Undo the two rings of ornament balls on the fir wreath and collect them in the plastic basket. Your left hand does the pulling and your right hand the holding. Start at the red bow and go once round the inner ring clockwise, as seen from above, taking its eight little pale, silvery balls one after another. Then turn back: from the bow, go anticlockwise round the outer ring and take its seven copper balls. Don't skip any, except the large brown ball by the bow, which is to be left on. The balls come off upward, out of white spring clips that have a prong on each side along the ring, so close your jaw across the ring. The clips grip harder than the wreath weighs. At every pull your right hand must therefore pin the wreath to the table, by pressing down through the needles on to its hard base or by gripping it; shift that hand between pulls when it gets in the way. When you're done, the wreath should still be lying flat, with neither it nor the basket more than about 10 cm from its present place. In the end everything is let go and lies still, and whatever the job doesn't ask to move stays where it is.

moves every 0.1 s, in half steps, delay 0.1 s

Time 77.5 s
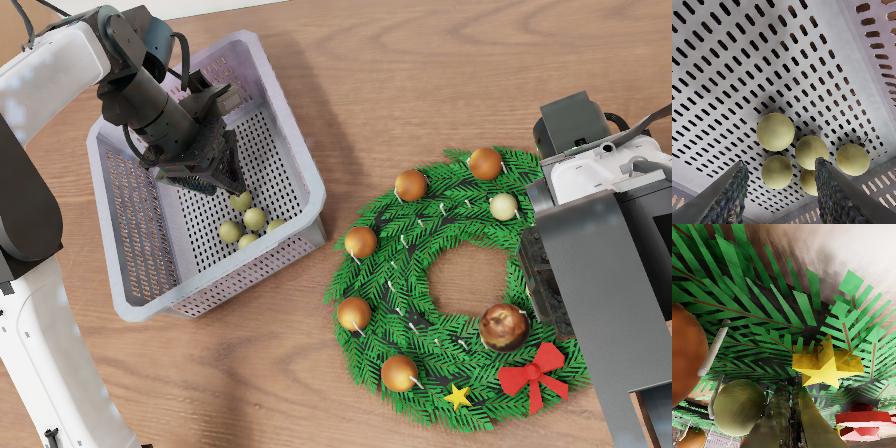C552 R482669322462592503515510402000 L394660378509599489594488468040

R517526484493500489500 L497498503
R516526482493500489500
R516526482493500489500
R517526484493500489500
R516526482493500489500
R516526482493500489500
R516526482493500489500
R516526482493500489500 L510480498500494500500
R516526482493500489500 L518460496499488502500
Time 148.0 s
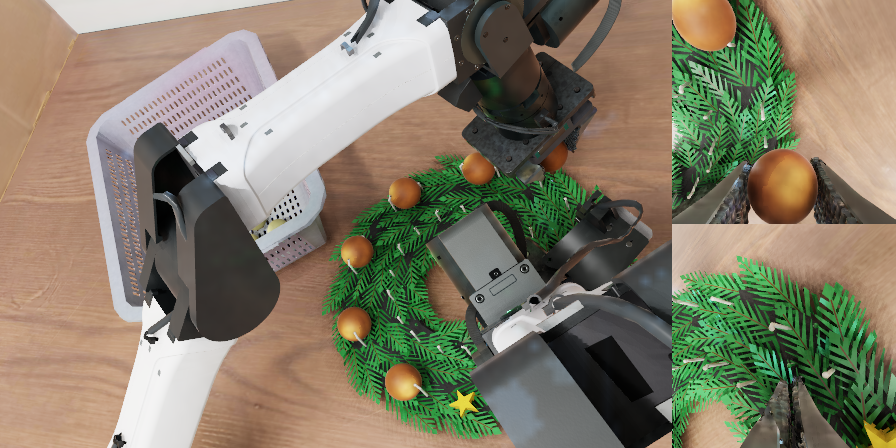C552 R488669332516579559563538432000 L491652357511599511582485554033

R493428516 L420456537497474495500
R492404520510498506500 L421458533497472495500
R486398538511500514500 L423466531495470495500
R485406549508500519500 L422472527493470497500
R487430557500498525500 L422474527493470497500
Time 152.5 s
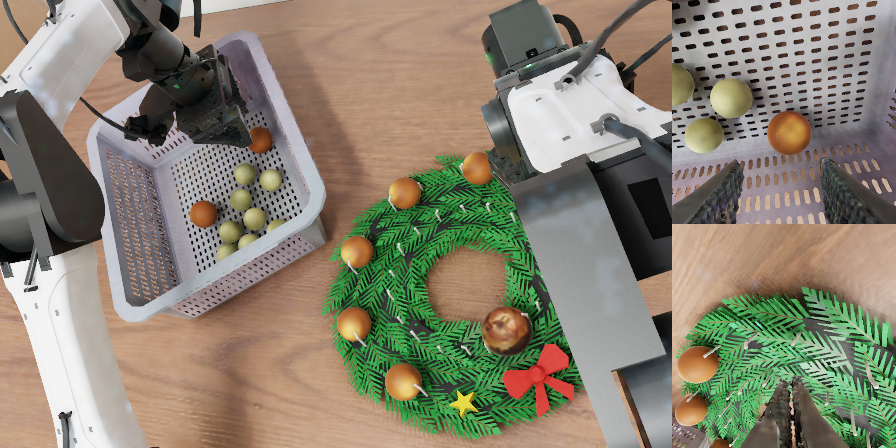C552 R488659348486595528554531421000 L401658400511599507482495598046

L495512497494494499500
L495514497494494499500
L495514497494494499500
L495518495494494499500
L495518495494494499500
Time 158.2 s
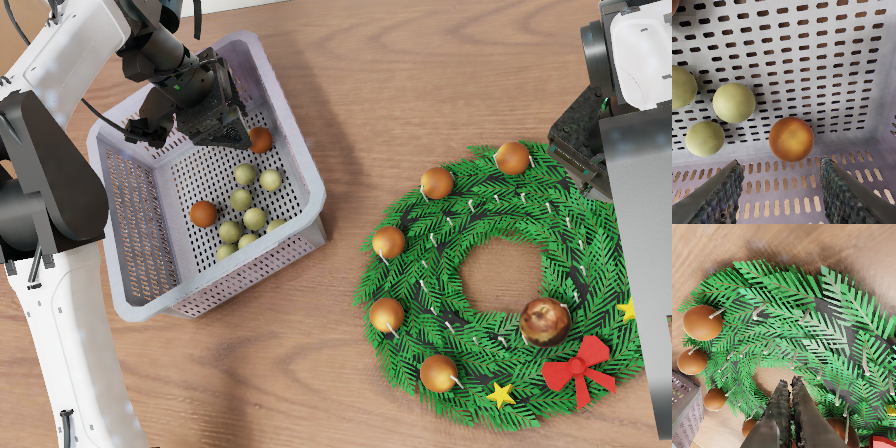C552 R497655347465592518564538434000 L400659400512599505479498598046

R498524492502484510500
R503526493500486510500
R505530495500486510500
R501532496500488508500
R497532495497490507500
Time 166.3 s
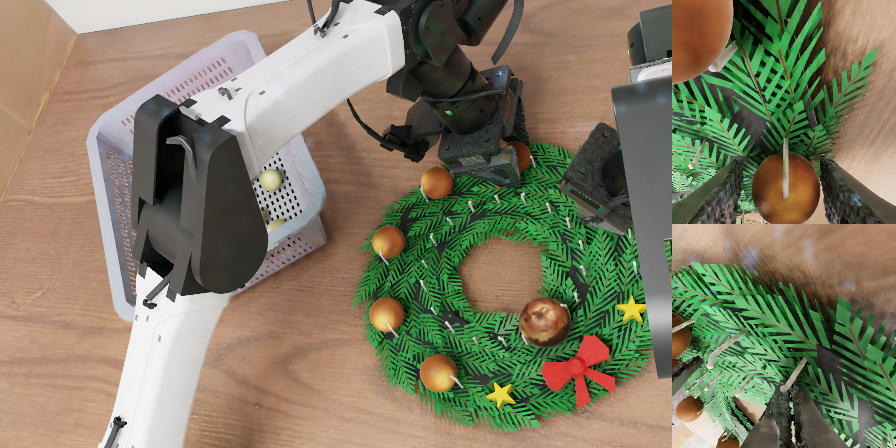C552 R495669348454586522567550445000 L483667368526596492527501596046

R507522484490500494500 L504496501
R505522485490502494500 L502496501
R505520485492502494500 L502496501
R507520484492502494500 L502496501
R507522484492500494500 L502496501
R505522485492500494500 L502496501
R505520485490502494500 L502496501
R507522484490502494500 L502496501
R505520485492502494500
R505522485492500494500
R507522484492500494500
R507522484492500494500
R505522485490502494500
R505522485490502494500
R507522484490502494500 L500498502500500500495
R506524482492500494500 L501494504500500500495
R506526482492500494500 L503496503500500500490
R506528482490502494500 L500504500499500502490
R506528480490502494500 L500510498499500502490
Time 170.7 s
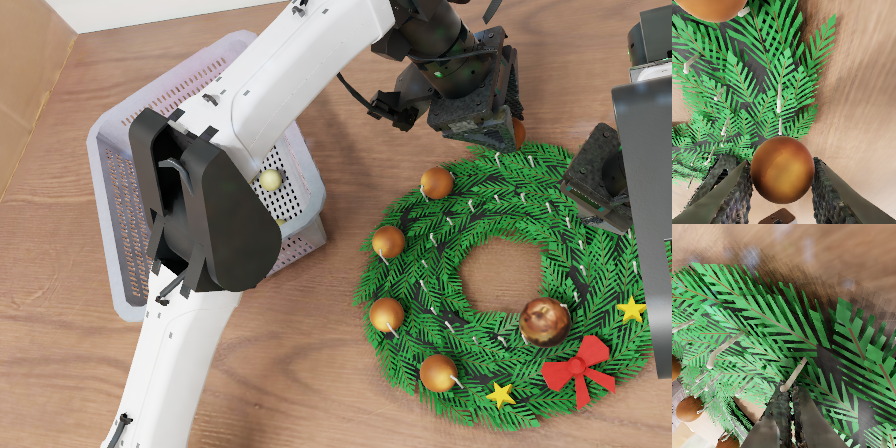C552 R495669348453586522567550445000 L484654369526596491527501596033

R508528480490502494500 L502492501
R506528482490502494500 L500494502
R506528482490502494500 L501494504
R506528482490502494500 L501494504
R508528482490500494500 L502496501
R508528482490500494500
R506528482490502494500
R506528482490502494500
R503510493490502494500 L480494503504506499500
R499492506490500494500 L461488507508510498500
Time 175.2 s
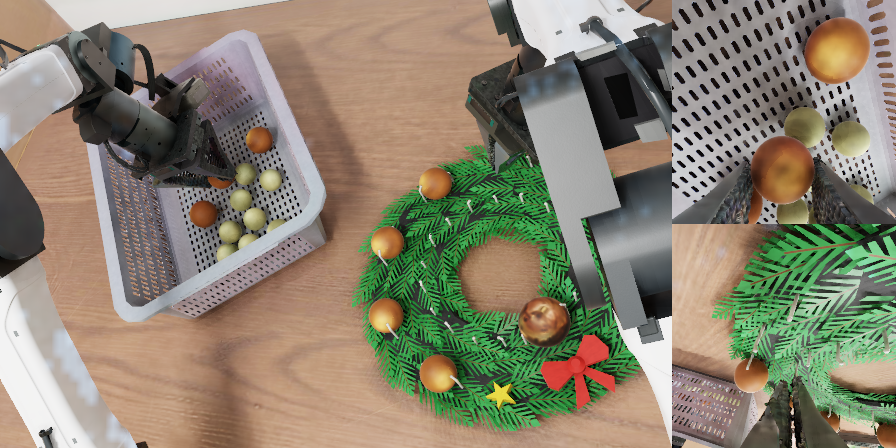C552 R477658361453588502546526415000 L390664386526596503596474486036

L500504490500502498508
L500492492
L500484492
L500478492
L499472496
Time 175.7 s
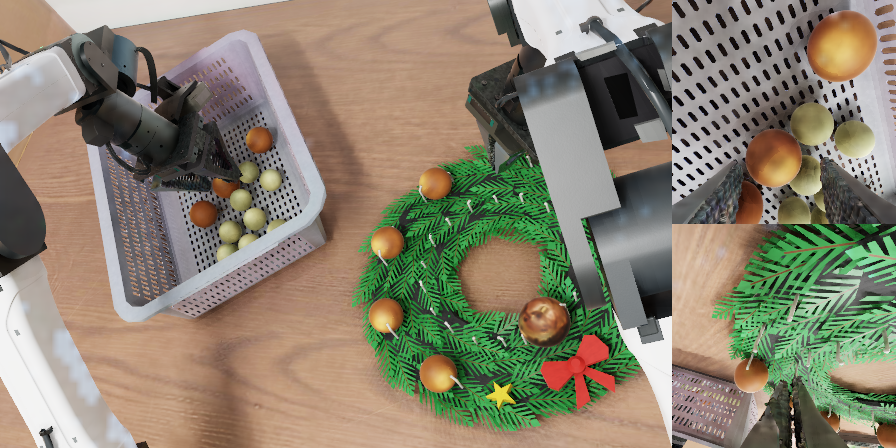C552 R477658361453588502546526415000 L390665385526596501596474486046

L499466502
L499460506506502499500
L498456511508502500500
L497458513510502500500
L498464511510502500500
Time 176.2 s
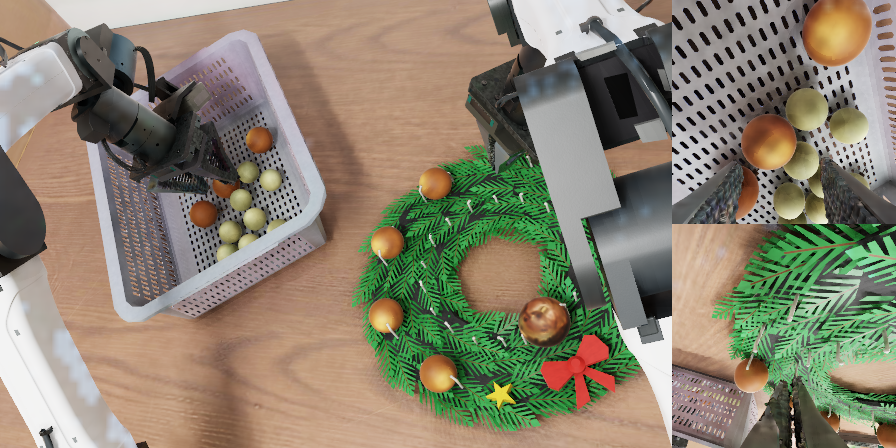C552 R477658361453588502546526415000 L390663384527596498596473487046

L498468511510502500500
L498468511510502500500
L498468511510502500500
L498468511510502500500
L498470511510502500500
L500472508508502498500
L499478506506500499500
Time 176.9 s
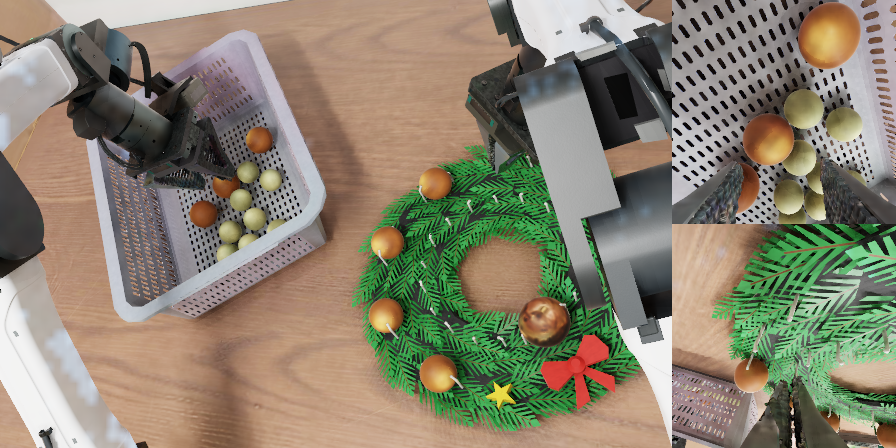C552 R477658361453588502546526415000 L390661385526596500595474486046

L501490504
hold
L504502499
L504502499
L504502499
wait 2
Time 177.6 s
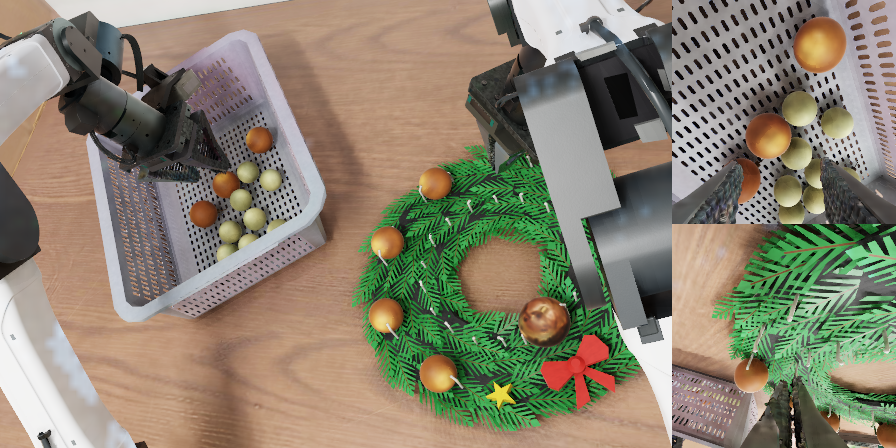C552 R477658361453588502546526415000 L389658385526596502595474485046

hold
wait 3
L507484496502506500500
L513464493503510497500
L524440490509518496500
L534418496517526494500
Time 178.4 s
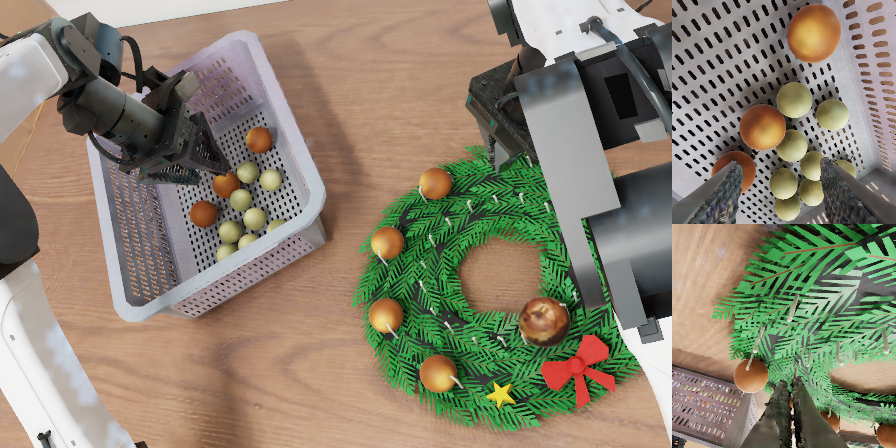C552 R477658361453588502547526415000 L390657383528596500595472484046

L546412493521530495500
L559418488521534495500
R499514496 L569432480519536493500
R498528492502498501500 L574444472515534494500
R499540488 L576458466513534493500
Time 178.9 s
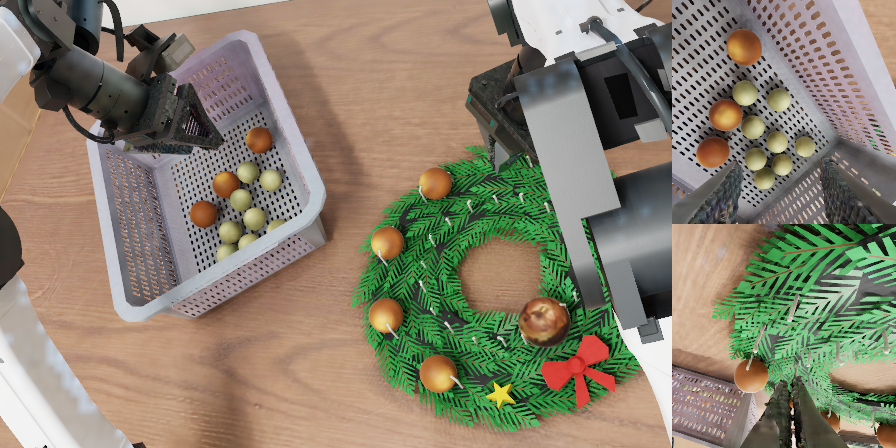C552 R477658362453588503546528416000 L400639381532594508589473463046

R500550482 L580472456511534493500
R500548484 L583486452509534494500
R500548484494498499500 L585494453511532495500
R500550482492498500500 L586500457511532495500
R500554482492498500500 L586506457511530495500
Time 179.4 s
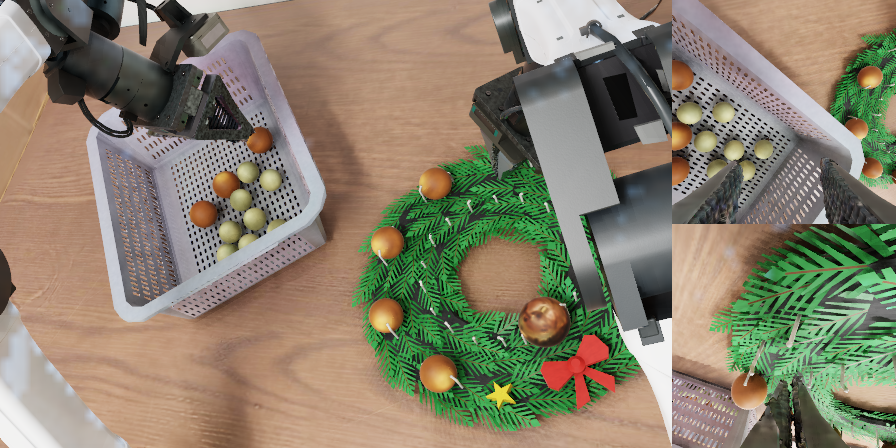C552 R477662362453588505546530417000 L416633374537592510579475444046

R501558479492498500500 L585518459511530495500
R503560477490498500500 L584526457511530495500
R504560472487498499500 L581536460509530496500
R504558474487498499500 L580540463510530498500
R506560474487498499500 L576550466512528497500
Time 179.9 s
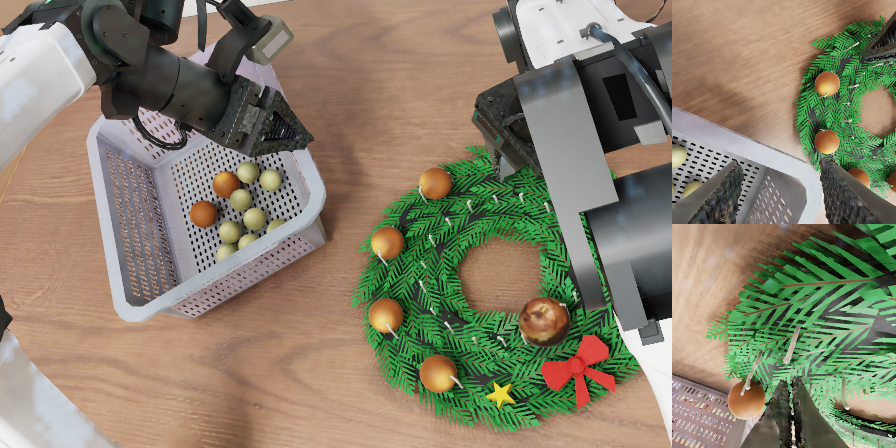C552 R477664362453588506546531417000 L432635370542590513567479429046

R506560474489498498500 L574556466512528499500
R506560474487498499500 L569562469510528500500
R506556474487498499500 L566566474513528501500
R505552476487498499500 L559576480513528501500
R505552476487498499500 L553590479509528504500
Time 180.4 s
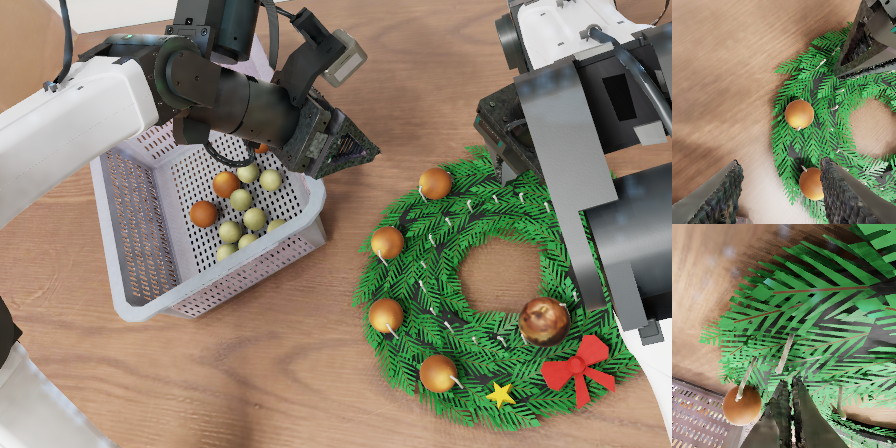C552 R477666362453588506546531417000 L448642367549586518552488416046

R505552476487498499500 L543602482504524507500
R505552476487498499500 L533606482498518509500
R506546480490500500500 L524598482496514509500
R505530486494500499500 L512576483494510510500
R503526487 L508570484494508510500
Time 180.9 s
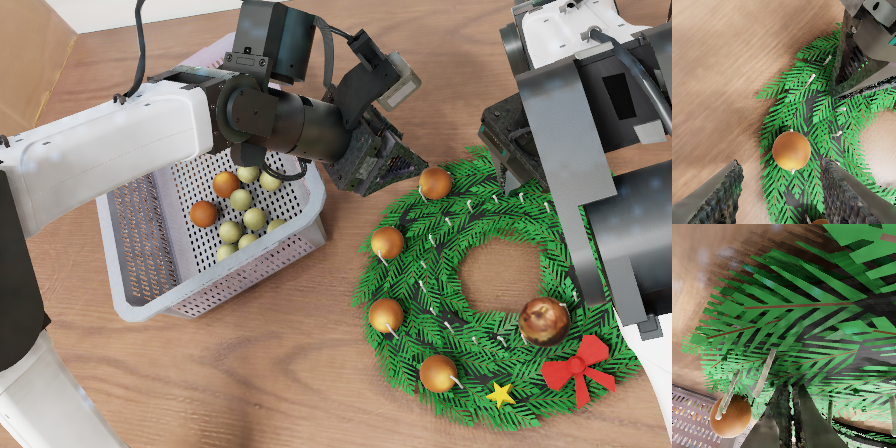C552 R477668361451587504546529416000 L457653368552583518542494409046

R503526487493500497500 L509568486494504510500
R503526487493500497500 L511568487494504510500
R503526487495500497500 L507568484492502510500
R503526487495500497500 L503562485492502510500
R503526487493500496500 L501560487492500510500
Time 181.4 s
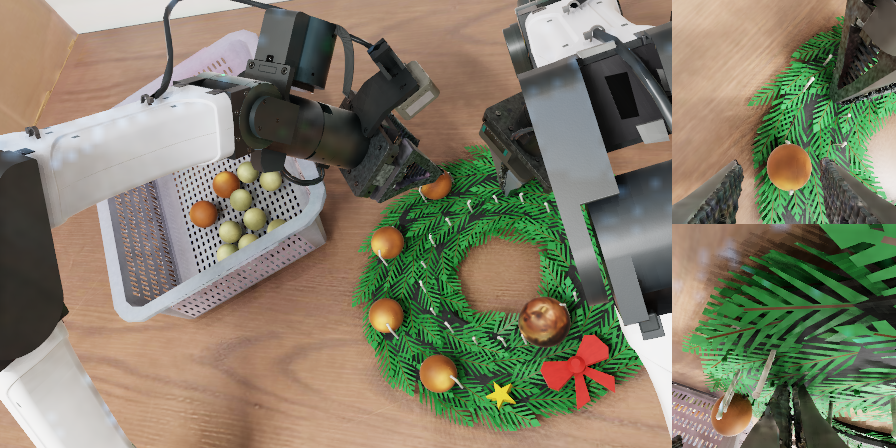C552 R477668361450587504545530416000 L459657368552583517540494408046

R503526487495498495500 L503560487494500508500
R504526489494498493500 L505560488494500508500
R503526487494498493500 L503558487492500508500
R504524489494500493500 L500558484492500510500
R503526487494500493500 L498550484492500510500
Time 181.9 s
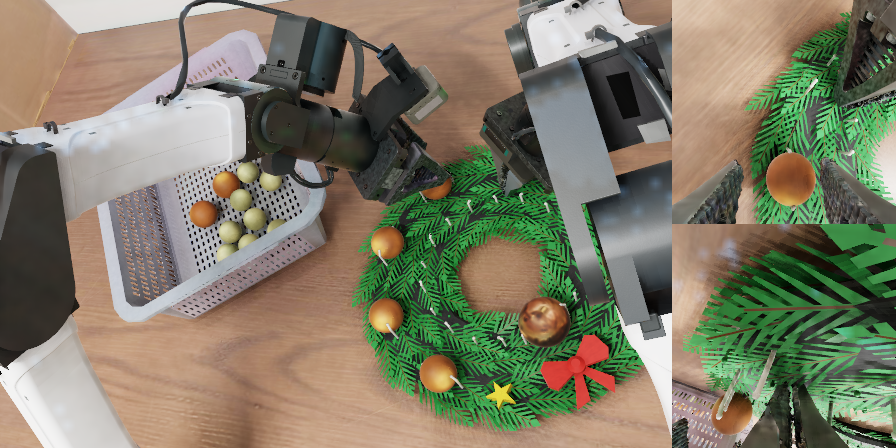C552 R477668361450587504546530416000 L461659369552583517539494408046

R504526489494500493500 L499544486494500508500
R503526487492500494500 L497544486494498508500
R503526487494500493500 L497544486494498508500
R504526489494500493500 L496544484492498508500
R503526487492500494500 L494540483492500508500
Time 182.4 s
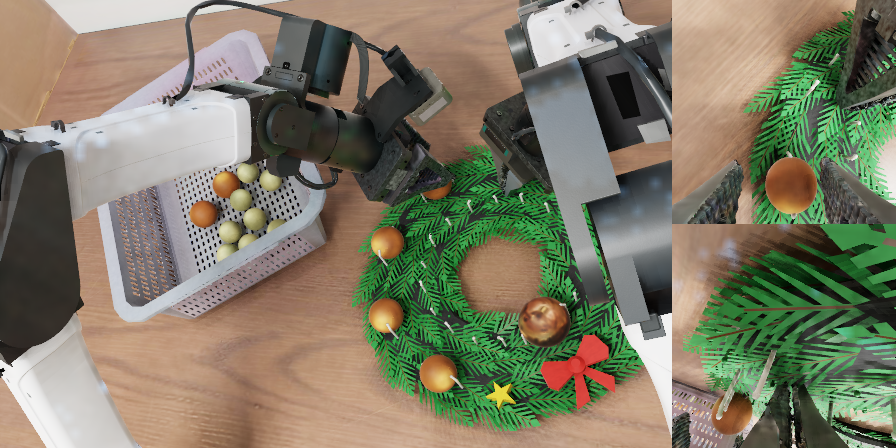C552 R477668361450587504546530416000 L461662368551584517539494408046

R503526487492500494500 L493526489495500505500
R504526489494500493500 L495512495
R504526489494500493500 L498504499
R503526487494500493500
R503526487494500493500
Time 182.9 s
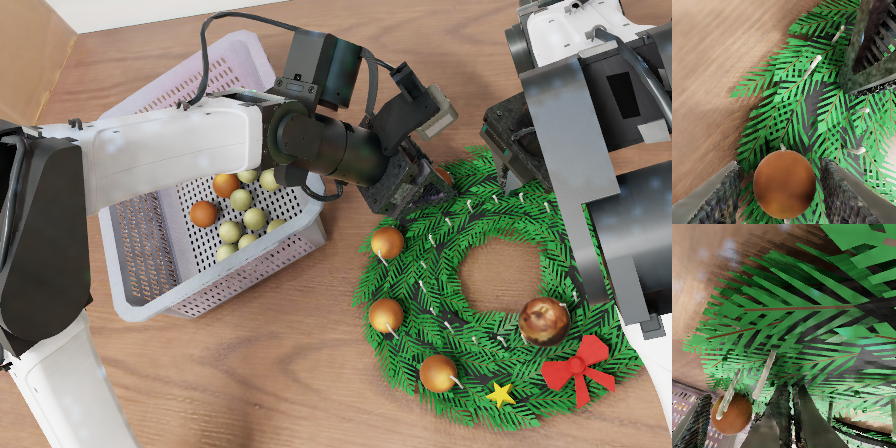C552 R477668361450587504546530416000 L460665367549586515540493408046

R503526487492500494500
R503526487492500494500 L497502497
R503528487494500493500 L494504493
R503528487494500493500 L494500493500500500495
R505530486492500494500 L498494499502500500495
R505530486492500494500 L501490504502500500490
R505530486494500493500 L501490504502500500490
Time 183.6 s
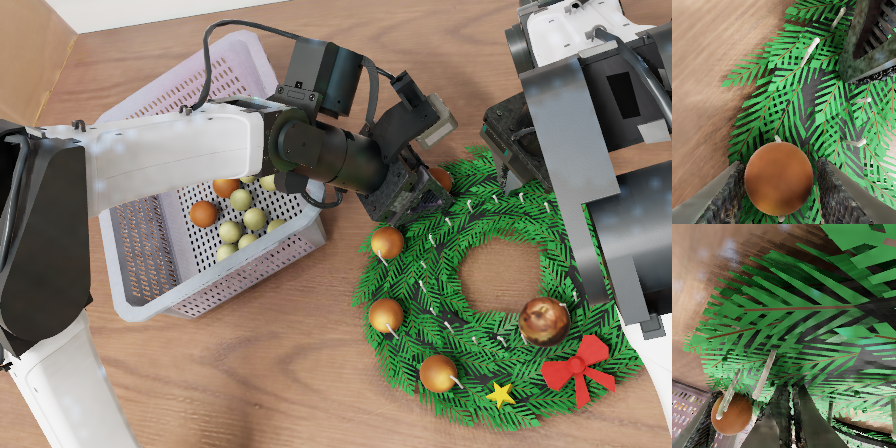C552 R477668361450587504546530416000 L459667365548586514540492409038

R503530487494500493500 L501488504503500497490
R505530486492500494500 L502486501501500498490
R505530486492500494500 L507480503501500498490
R505530486494500493500 L510472506501500498495
R505530486494500493500 L512456507501502498495
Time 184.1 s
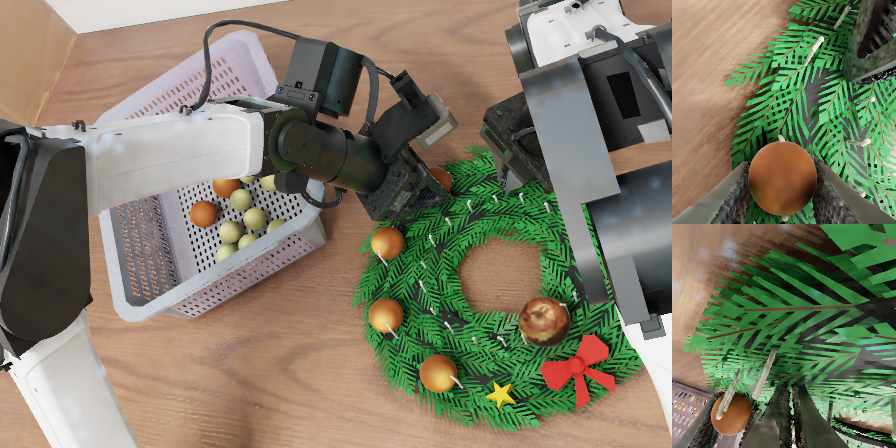C552 R477668361450586504546530416000 L459667366548587515540493409033

R505530486492500494500 L515442511503502495495
R505530486494500493500 L516442515505502495505
R507530488494500491500 L518436514508502492500
R509530488494500491500 L518430516510502491500
R509528488494500491500 L518426516510502489500
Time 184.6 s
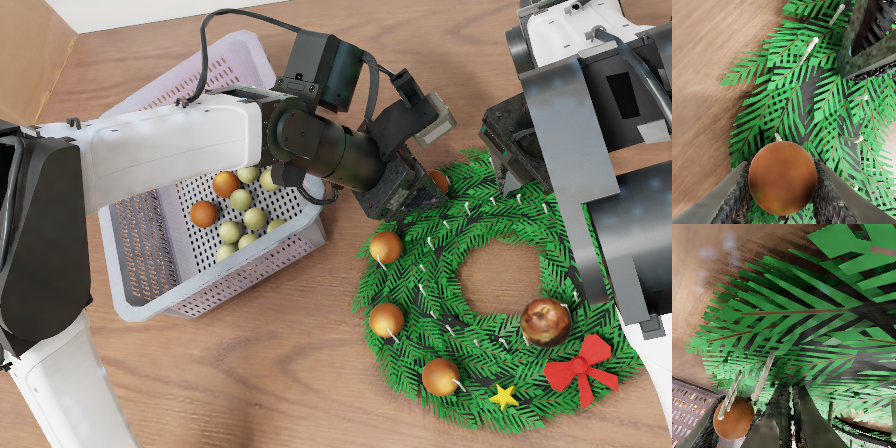C552 R476668360449586504545531416000 L458666364545589511540491409033

R509528488494500491500 L517424519512500489500
R507530488494500491500 L510430518510500491500
R509530488494500491500 L508438515509500494500
R509528488494500491500 L508438517509500494500
R509530488494500491500 L511440520510500491500
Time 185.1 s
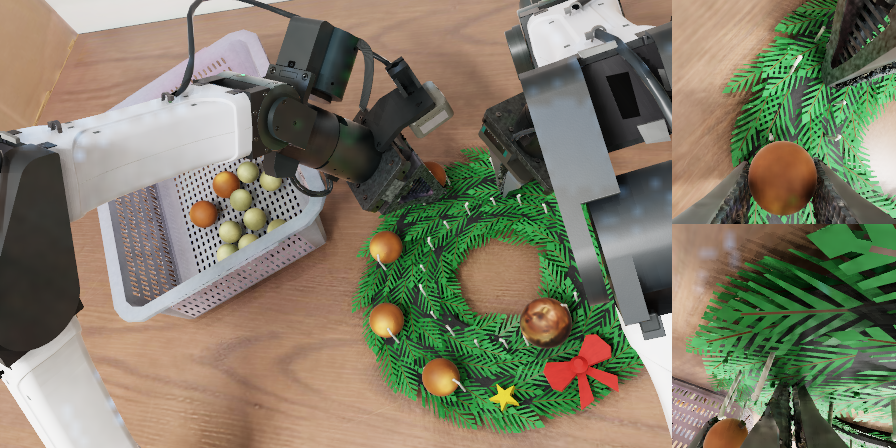C552 R476668360449586504545531416000 L459661364546588510540490409033

R507530488494500491500 L511444522512500491500
R509528488494500491500 L511450520510500491500
R509530488494500491500 L511452520510500491500
R509530488494500491500 L511452520510500491500
R509528488494500491500 L509452520510500491500
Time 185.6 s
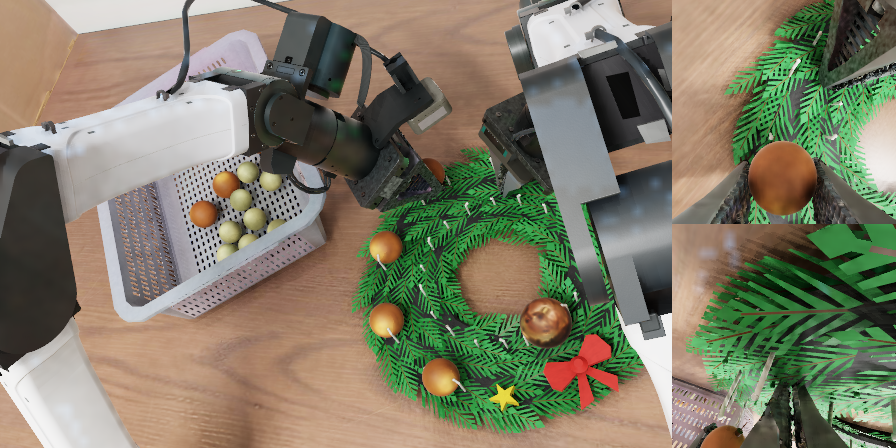C552 R476668360449586504545531416000 L459659364546588511540491409033

R509530488494500491500 L508458517508500492500
R507528488494500491500 L504474509505500495500
R509528488494500491500 L500492502
R509528488494500491500
R507528488494500491500
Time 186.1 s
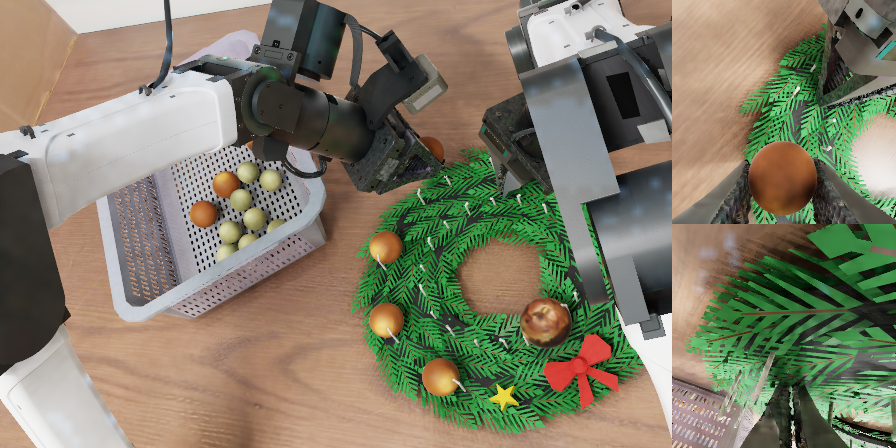C552 R476668360449586504545531416000 L461653366550586515539493408033

R507530488494500491500
R509528488494500491500
R509528488494500491500
R509530488494500491500
R509530488494500491500
R509528488494500491500
R507530488494500491500
R509528488494500491500
R509530488494500491500 L486490501497494503500
R507530488494500491500 L470476505495488503500
R509530488494500491500 L455456517493478504500
R509528488494500491500 L443436530495468505500
R509530488494500491500 L436434534495462505500
R509528488494500491500 L430442533496460507500
